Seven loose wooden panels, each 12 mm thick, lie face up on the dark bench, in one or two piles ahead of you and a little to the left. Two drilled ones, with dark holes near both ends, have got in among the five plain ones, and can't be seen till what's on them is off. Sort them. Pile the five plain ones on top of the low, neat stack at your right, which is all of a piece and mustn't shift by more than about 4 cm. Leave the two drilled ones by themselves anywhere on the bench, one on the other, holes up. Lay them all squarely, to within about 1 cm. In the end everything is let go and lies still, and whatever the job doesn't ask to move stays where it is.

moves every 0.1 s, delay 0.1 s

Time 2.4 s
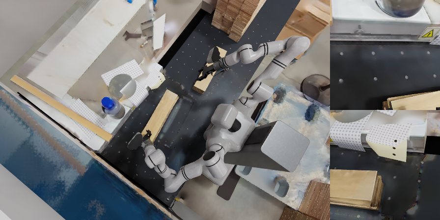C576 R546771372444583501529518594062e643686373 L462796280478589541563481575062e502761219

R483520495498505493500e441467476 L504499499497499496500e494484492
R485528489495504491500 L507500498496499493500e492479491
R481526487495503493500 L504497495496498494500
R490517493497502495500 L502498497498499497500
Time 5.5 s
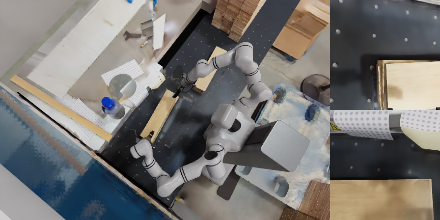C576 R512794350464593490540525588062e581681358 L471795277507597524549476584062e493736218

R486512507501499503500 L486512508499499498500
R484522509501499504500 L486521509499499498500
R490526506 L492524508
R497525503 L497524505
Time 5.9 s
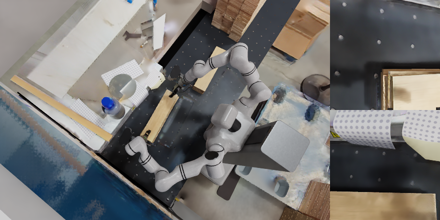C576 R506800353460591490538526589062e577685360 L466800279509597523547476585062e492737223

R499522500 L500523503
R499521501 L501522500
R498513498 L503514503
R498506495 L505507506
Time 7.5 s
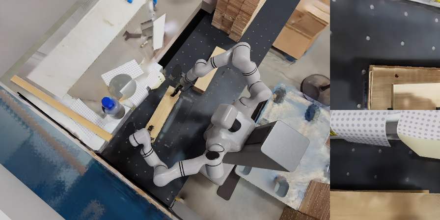C576 R510796354462592491539525589063e580683359 L471796286508598519546479587063e490736229

R498488497 L509488513504502499500
R496493496 L506493511503502499500
R496496495 L505496510503502499500
R495496495 L505496510503502499500
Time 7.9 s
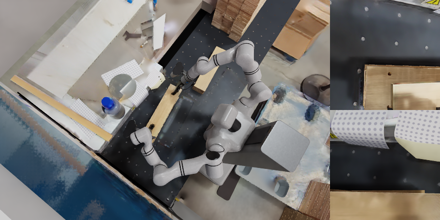C576 R511793355462592491539525589063e583681360 L473793287508598519546479586063e490734230

R495496494 L505497510503501499500
R495496494 L505497510503501499500
R495496494 L505497510503502499500
R495496494 L505497510503502499500
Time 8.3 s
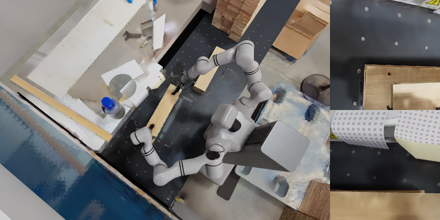C576 R511793355462592491539525589063e583681360 L473793287508598519546479586063e490734230

R495496494 L505497510503502499500
R495496494 L505497510503502499500
R495496494 L505497510503502499500
R495496494 L505497510503502499500
R495496494 L505497510503501499500
R501496500 L511497515504501499500
R507496505 L517497521504502499500
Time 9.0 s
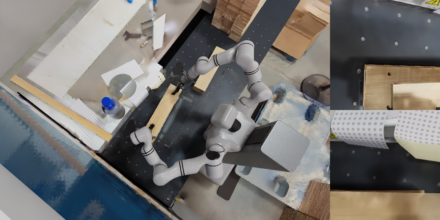C576 R511793355462592491538525589063e584681360 L473793287508598519546480587063e489734231

R515496514 L525497529504503498500
R520496519500501502500 L530497535504503498500
R517496517 L528497532504504498500
R517496516 L528497532504504499500e499499512
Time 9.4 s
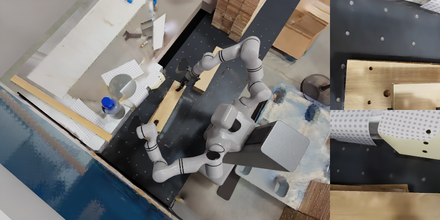C576 R519793362462592492539524589063e590680365 L480793294509598520546479586063e489735234

R520496519 L531497534505503499500e499498514
R523497522 L533495537505503498500
R514497512 L523496528504503498500
R514497511 L524496528504503498500
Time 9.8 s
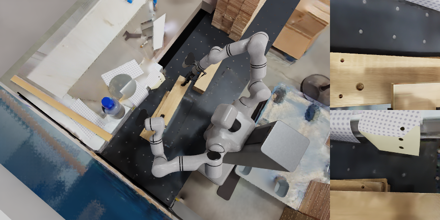C576 R528792371461592492538524589063e599679371 L489793303509597521546477586063e489735240

R520498515 L528497532504502498500
R525498520499501500500 L533497537505503499500
R515498510 L523497527505503499500
R515498510 L523496527504503499500
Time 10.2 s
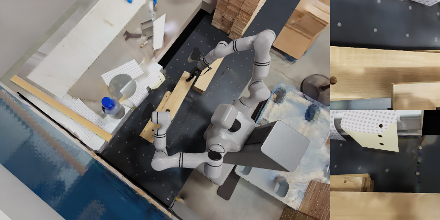C576 R536792380461592493539524589063e608680375 L498793311510597522547476585063e489736247

R520498515 L527496532504501498500
R525498520 L533495537505503498500
R514498510 L523496527504503499500
R515498510499502501500 L524496526504503499500
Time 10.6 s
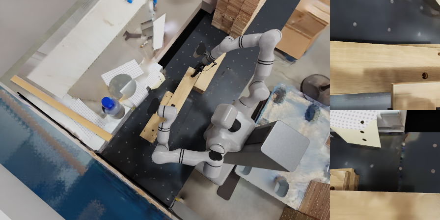C576 R545792388461592493539523589063e615682377 L506793320511597523547475584063e490736254

R520498514 L528497531504501499500
R526499518 L534496536504502498500
R515499509 L524496526504503498500
R515499509 L524496525504502498500
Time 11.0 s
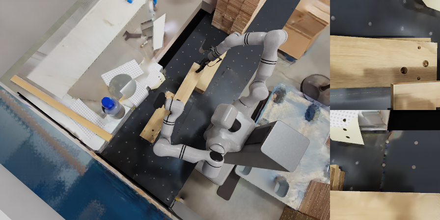C576 R553792396461592495540522589063e622683378 L514793328511596524548474584063e493735263

R519498512 L527497529503501498500
R526499518 L534496535504502498500
R515499509 L524496525504502499500
R515499508497502500500 L524496525504502499500
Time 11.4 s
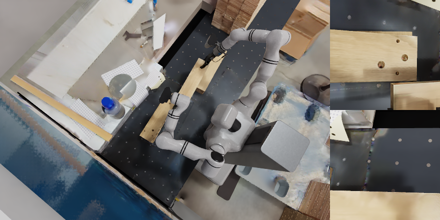C576 R562792404461592495540522589063e626684379 L522793336512596525548472583063e496735271

R519499512 L527497529503501498500
R525499517 L534496534504502498500
R515499507 L524496524503502498500
R514500507 L524496523503502498500
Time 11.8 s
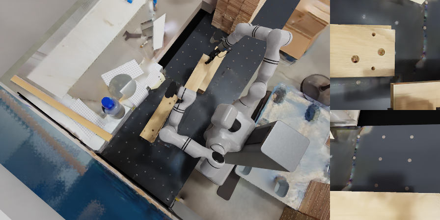C576 R570792412461592496541522589063e628685380 L530792345513596526548471583063e501734278

R519499511498500501500 L528497528503501498500
R525501516 L534497532503502498500
R514500506 L524497522503501499500
R514501506 L524497522503501499500e517502516
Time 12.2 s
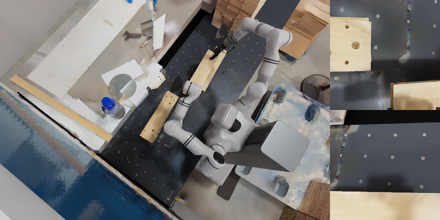C576 R579792420461592497542521588063e629687381 L539792353514595527549470582063e507732286

R518500511 L527497527503501498500e522500520
R524501515 L535497531503502497500
R513502506 L525497522503501498500
R513506506497500500500 L524500522503501499500
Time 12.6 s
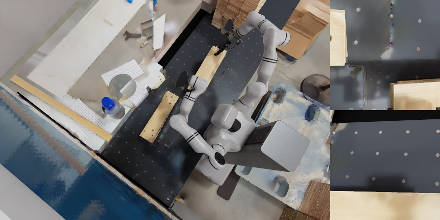C576 R587792428461592497542521588063e629691384 L547792361514595528549468581063e515732292

R517508510 L527503527503501499500
R521510513 L531504529503502498500
R516517509497500501500 L527512524502502498500
R512524506 L524519521
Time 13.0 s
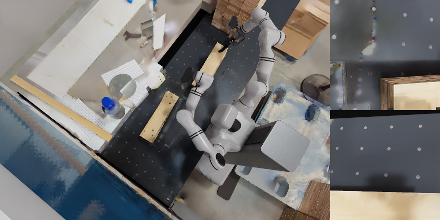C576 R596794436462592497543520588063e628698389 L555795369515594530549467581063e523731297

R508530500497500500500 L519526515
R503532496497500501500 L515528511
R497525493497499502500 L510522508
R495518492497499501500 L508514506502500498500
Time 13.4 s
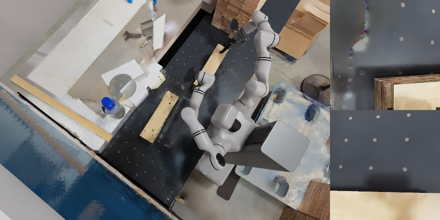C576 R601805440462593498544520588063e627707393 L559805373515595529549467581063e528735299

R497509497497499501500 L503505500503500498500e489502495
R500503503497499502500 L500500495503501498500e482499492
R502501503 L497496492
R504501504500500500500 L493497492
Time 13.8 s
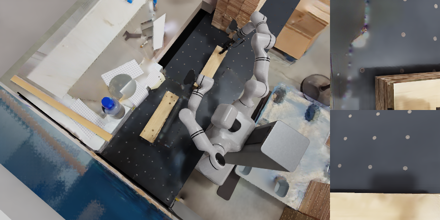C576 R600808441461592495542523588063e627713395 L560808372517593531549465579063e524736297

R503496502 L495495494
R501491501501500499500 L497491497
R503483500 L501483497
R505478500502501499500 L504478497
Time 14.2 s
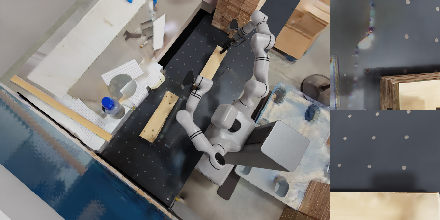C576 R601806441461592495542523588063e627713394 L558805370517593531549464580063e521735296

R507479499 L505479497
R507481499502501499500 L505482497e500483501
R505489500 L504489498e500488501
R503495501 L500495501
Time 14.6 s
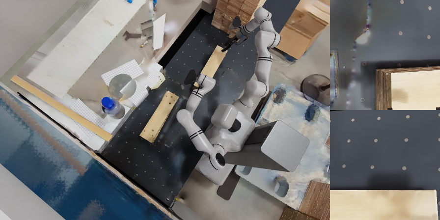C576 R603799440462592497544521588063e628706392 L560798368517593531549464580063e521731296

R502500501
R502500501
R502500501
R502500501
hold
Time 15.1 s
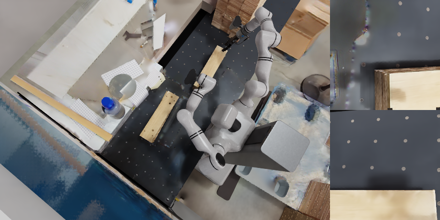C576 R603798440462592497544521587063e628705392 L560797369517593532549464579063e520730296

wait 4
R495500495 L495500495
R489500490500499499500 L490500489500499501500
R480498483 L480500482
R473497479500499499500 L474500477499500501500
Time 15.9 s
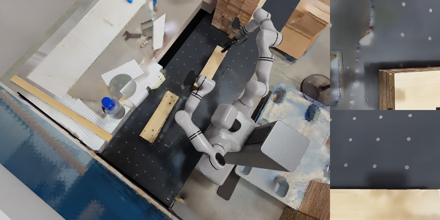C576 R601799437464593497544520588063e628701390 L558797366516593532549464579063e517730294

R478497483 L477500482
R477497483500499500500 L478501481
R476499479499500498500 L476501477499499501500
R470498475 L471502474
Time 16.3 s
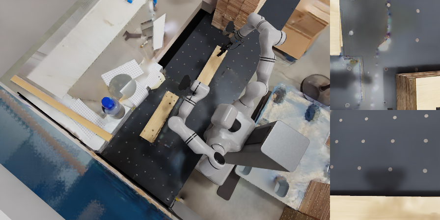C576 R592799429466594496545520587063e627694386 L549797357516594531550465580063e509732287

R470498477499498499500 L473501474
R472498476 L472501473498499500500
R471499476499498499500 L472501475
R472499475 L472500476
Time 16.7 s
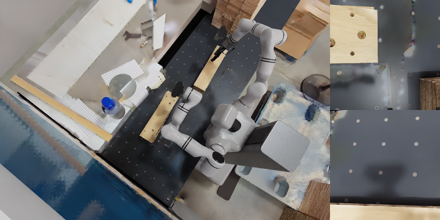C576 R581799419468594494544521587063e624689383 L538798347515594529549467581063e501734278

R471499476499498499500 L472501474499499501500e486509475
R471500474 L473501474e488509475
R471500475499498498500 L473502474
R472500474498498498500 L473501474499498500500
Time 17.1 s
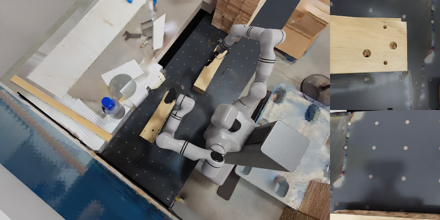C576 R570798409469595492545521587063e621686381 L528798337514595529550468581063e495736268

R471500475 L472501474
R473501474499498498500 L473501474499499501500
R473501473499498497500 L472501473
R472501474499498498500 L473501474498498500500
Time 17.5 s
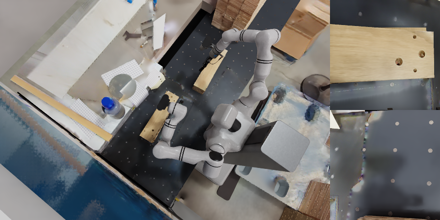C576 R559798399472595490545522587063e614684380 L517798327513595528550469581063e491737256

R473501474499498498500 L473501473
R473501474 L473501474
R473501473498498498500e479501495 L473501473499499501500
R473501473498498498500e477503495 L473501473
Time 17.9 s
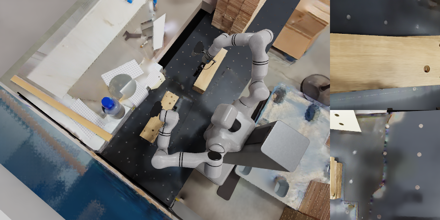C576 R548798389474596489544522587063e604683377 L507798316512596527549471582063e489738245

R474502475 L473501473498498500500e500503477
R474502474499498498500 L473501473498497500500e501504479
R472501473498498498500 L474502474
R473501473498499498500 L473502474
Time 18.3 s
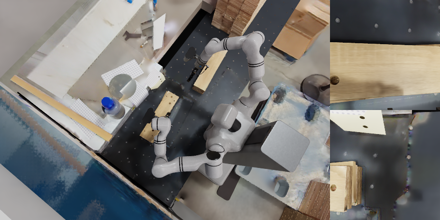C576 R537799380476596487544523587063e595684374 L496799306511596525549472583063e489738236

R474501473499499498500 L474501473499498500500
R473501473499498498500 L474501473
R473502472498498498500 L474501473498498500500
R474502473498499497500 L474501473498498500500
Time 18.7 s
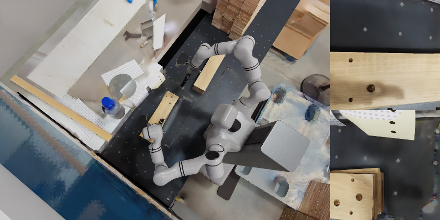C576 R526799370478596485544524587063e585686369 L486799296510596525549474583063e490738228

R475502473499499497500 L475500475
R477502475 L477500477
R482502478499499498500 L481500481499498500500
R486502483 L485500485
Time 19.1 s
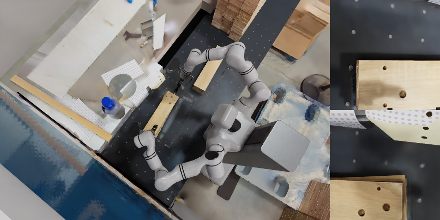C576 R516799360481597483544523587063e576689363 L476799286510597523549475584063e491736223

R491501489 L490500490
R493501490499499499500 L491500491
R493501490 L492500492
R493501490 L492500493
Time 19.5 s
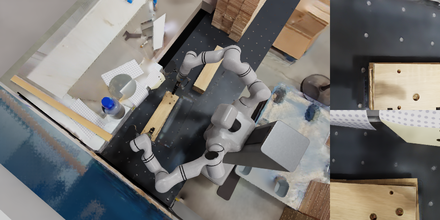C576 R512799357482597483544524587063e572691361 L472799282510597523548475584063e492735221

R495501492 L494500494
R495501493 L494500494499499500500
R496501493498500499500 L495500495
R495501493 L495500495
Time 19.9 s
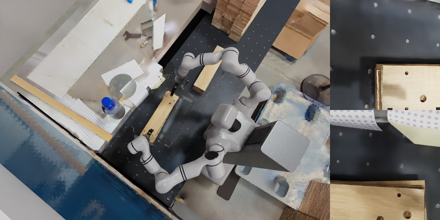C576 R510799354482597482544524587063e570693359 L470800280510597523548475584063e492735221

R496502493 L495500495
R498502494 L496500496
R499500496 L498500498
R500500497
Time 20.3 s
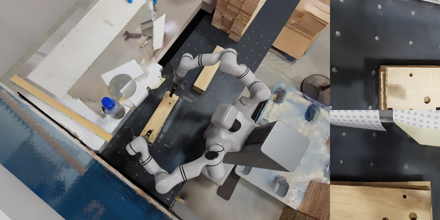C576 R508799353483597481544524586063e569694359 L468799279510597523548476584063e492734221

R500500497
R500501498
R500500498
hold
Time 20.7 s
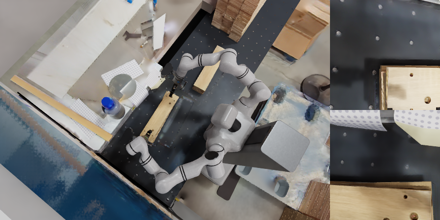C576 R508799353483597481544525586063e569694358 L468799279510597522548476585063e492734221

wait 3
R499508499500501499500 L496507502500501501500
R498514499499503498500 L491513504500503501500
R499522500499503497500 L491521506
R499525501500503498500 L492524507501502499500
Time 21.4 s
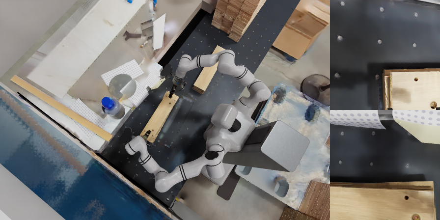C576 R507803352484597481547525585063e567697358 L466803279509597522550477583063e492735222

R500525500 L497524506
R500522499 L501522505
R499514497 L504514505
R497506495 L505507506
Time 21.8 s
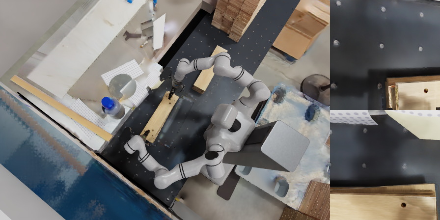C576 R507811351485597481549524584063e564702358 L464811281510597522551476583063e492739224

R494501492 L507502511
R492500489 L508501513
R495499491 L506500510
R496498493 L505499509
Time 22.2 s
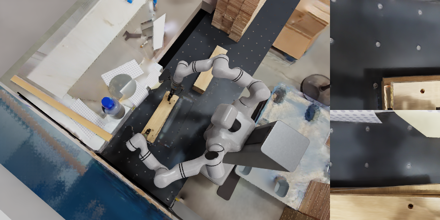C576 R506813349486597482549523584063e563703356 L465813283509597521550477583063e492740225

R498491492 L507492507
R499484492 L508485506
R505476489 L515476503
R511472486 L521472500
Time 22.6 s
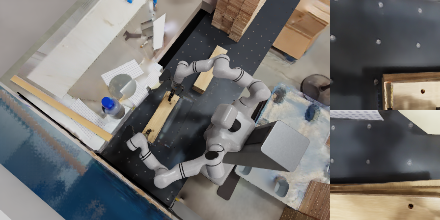C576 R508810348487598482549522584063e564701355 L467809281509598520550479584063e492739224

R509475485 L521477498
R504479488 L517483500
R499487491 L511490504
R494493494 L507495507
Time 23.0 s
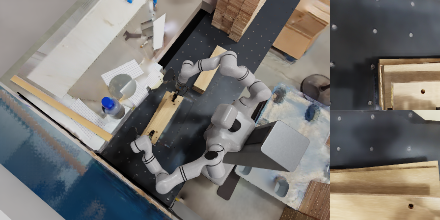C576 R513803345487598482549522584063e568692354 L472802278509598520550479584063e493736220

R493496495 L505497508
R494496495 L505497509
R494496495 L505497509
R494496495 L505497509
R494496495 L505497509
R494496495 L505497509
R494496495 L505497509
R494496495 L505497509
R494496495 L505497509
R494496495 L504497509
R494496495 L504497509
R500496492498499501500 L511497505
R505496488 L517497502
R515497482 L526497495502500499500
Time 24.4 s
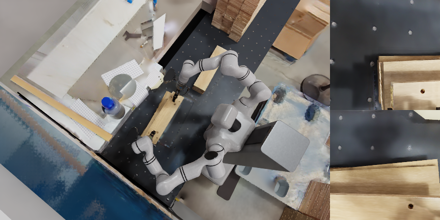C576 R515802344488598482549522585063e569691354 L474802277509598520550479584063e493736217

R522496477 L533497490
R515496482 L527498494503501499500
R512499482499499503500 L526502494503501499500
R517503480499499503500 L530506492
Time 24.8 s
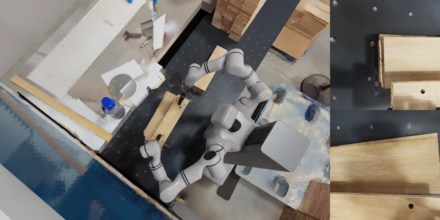C576 R524803339488598481548522585063e573685353 L484802272508598519549479584063e497737210

R517503481 L528505494503501498500
R508509487 L520512499503500498500
R504518489 L516520502
R503526491 L513527504
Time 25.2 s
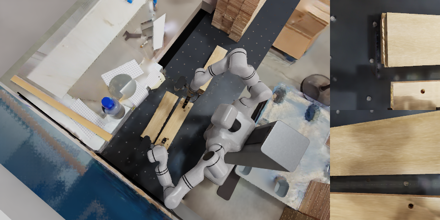C576 R531807334487597481547522585063e575684352 L492807267508598519549479585063e502740203

R500529492 L509529506
R497529494 L506529509503500499500
R498530494 L506530509503500499500
R497525495 L505525509503501499500
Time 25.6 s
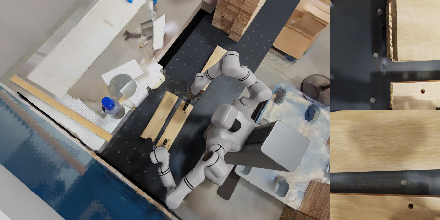C576 R532819333487597481547523585063e569690353 L493819266508598519549479585063e506747201

R497521495 L505520509503500498500e507519503
R495514495 L504514510503500499500e506516503
R496510495 L506510509503500499500
R499504500 L503504503503501498500
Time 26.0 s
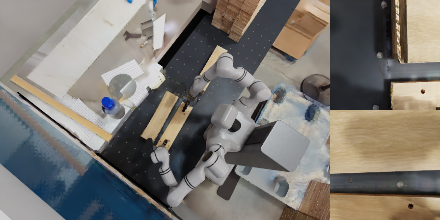C576 R532827333487597481548523585063e565696354 L493827266508598520549479585063e509753201

R502500506 L499501499503501498500
R503498509 L496499495
R504498511 L494498491
R505491508 L495491490
